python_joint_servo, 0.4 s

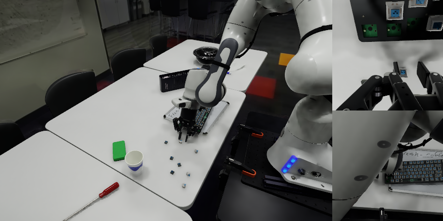R joints -54 50 28 -137 -35 172 -91, 419 -36 19, 1 33 -94, -100 -3 -2, 34. Camera 154 567 689, 41 -68 -60, -87 -50 -2
arm.servo_j([-0.946, 0.871, 0.484, -2.392, -0.611, 2.993, -1.595])
arm.gripper.move(0.034)

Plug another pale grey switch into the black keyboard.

arm.servo_j([-0.951, 0.882, 0.501, -2.370, -0.577, 2.956, -1.614])
